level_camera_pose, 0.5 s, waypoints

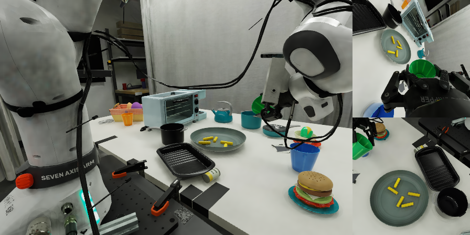R 299 138 616, -21 43 88, 37 -80 48, 79. Camera 337, -2 26 97, 100 6 0
R575534404479543588537420548079

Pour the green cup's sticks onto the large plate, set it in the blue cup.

R592539386475544586593486535038
